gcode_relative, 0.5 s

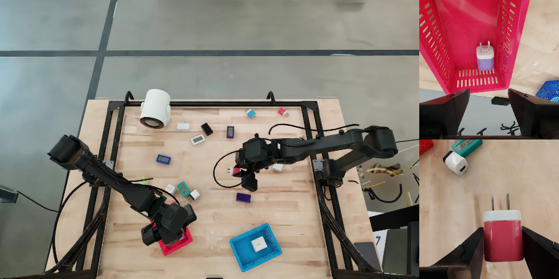R 5 -84 104, -7 64 -76, 98 -10 -18, 28. L -218 133 89, -37 -30 -88, 44 -89 12, 53. Camera -292 21 1027, 43 0 -91, 0 -100 0

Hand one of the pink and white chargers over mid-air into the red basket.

T1 G91 G1 X-27.9 Y86.7 Z18.4 A6.3 B14.0 C-16.0 S0.0
T2 G91 G1 X0.0 Y0.0 Z0.0 A0.0 B0.0 C0.0 S53.5
